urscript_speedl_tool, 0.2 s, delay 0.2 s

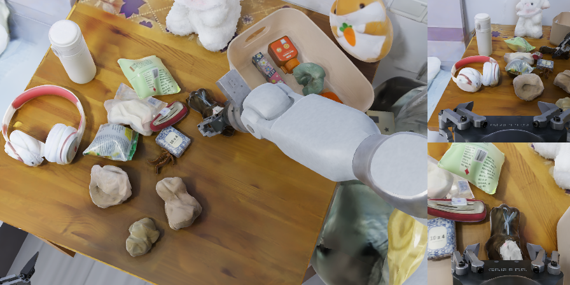R -3 1139 492, -34 87 36, 74 0 68, 76. L -355 968 173, 24 58 78, 96 0 -29, 102. Camera 1156, 0 94 35, 100 0 0

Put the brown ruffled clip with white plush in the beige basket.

speedl(in_tool([0.000, 0.000, 0.000, -0.01, -0.01, 0.00]), a=5) # right
rq_move(190) # right
speedl(in_tool([0.000, 0.000, 0.000, 0.00, 0.00, 0.00]), a=5) # left
rq_move(0) # left
